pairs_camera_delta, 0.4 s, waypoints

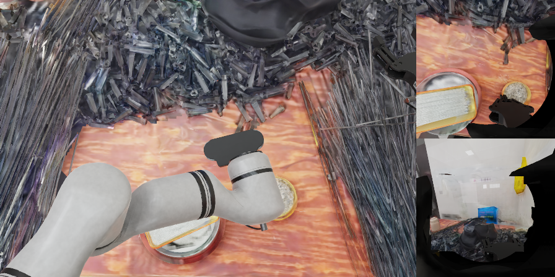R 316 -163 728, -25 -81 53, 97 -24 9, 62. L 96 137 889, 12 24 96, 97 -26 -5, 3. Camera 908, 0 -27 -96

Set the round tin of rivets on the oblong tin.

L: position x=-3 y=-6 z=-24 grip=-3
